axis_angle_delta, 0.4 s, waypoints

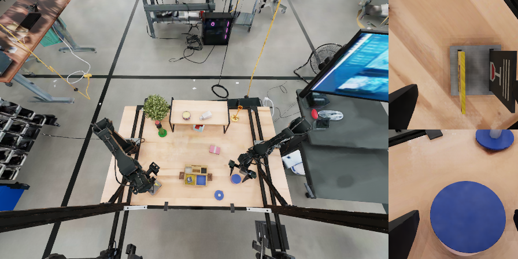R -186 -263 40, -67 36 -65, 47 88 0, 80. L -221 271 134, -14 -18 -97, -79 62 0, 78. Camera -302 11 1037, 42 1 -91, 1 -100 0

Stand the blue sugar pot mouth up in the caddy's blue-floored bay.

right position: -0.5 0.3 -0.7; rotation: 0.18 0.70 -0.69 0.8; gripper: 5.0
left position: 0.0 0.0 0.0; rotation: 0.17 0.95 0.24 0.1; gripper: 7.9
